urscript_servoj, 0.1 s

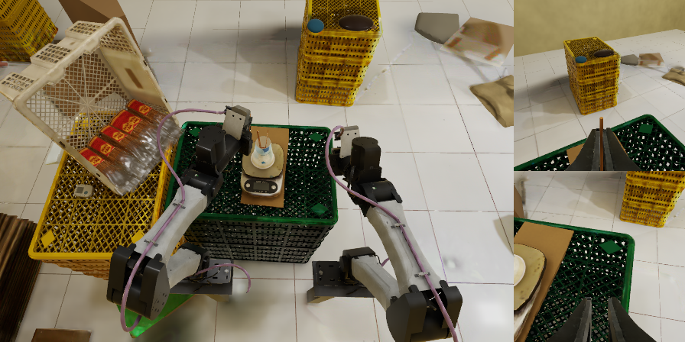R joints 9 54 42 -23 -1 0, 314 -178 221, 81 14 -56, 17 -99 -1, 11. L joints -20 63 42 12 8 1, 358 78 303, 88 -46 -15, -46 -89 0, 2. Camera -142 39 958, 46 2 -89, 2 -100 -1
servoj([0.1602, 0.9459, 0.7399, -0.3931, -0.0107, -0.0014]) # right
rq_move(224) # right
servoj([-0.3418, 1.0942, 0.7396, 0.2019, 0.1392, 0.0210]) # left
rq_move(250) # left

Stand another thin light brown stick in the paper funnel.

rq_move(223) # right
servoj([-0.4368, 1.2376, 0.8145, 0.2952, 0.0226, 0.0027]) # left
rq_move(255) # left
